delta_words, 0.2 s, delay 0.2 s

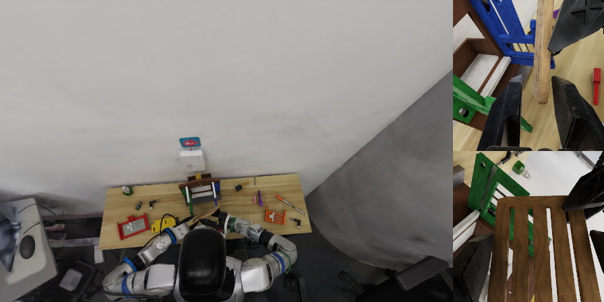R -69 1050 193, -94 21 28, -33 -76 -56, 76. L -112 1044 173, 70 39 60, 50 34 -80, 21. Camera 1205, 2 90 43, 100 -2 0

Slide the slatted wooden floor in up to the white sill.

R tipaway 0 close 41 L right 5 down 3 cw 1 close 21
